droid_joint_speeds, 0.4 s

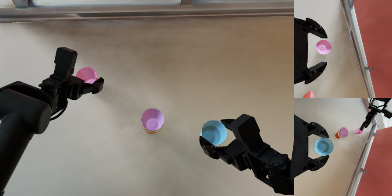R joints -43 -77 94 -136 -67 15 -34, 291 -160 191, 52 36 -77, 57 -82 0, 75. L joints -14 36 -25 -94 35 48 -2, 514 235 117, 58 -26 -77, -40 -92 0, 99. Camera 161 40 971, 29 -1 -96, -3 -100 0

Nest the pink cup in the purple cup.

[-0.07, 0.09, -0.05, -0.08, -0.15, 0.12, -0.15, 0.68, -0.04, -0.02, 0.01, 0.09, -0.01, -0.03, -0.01, 0.07]
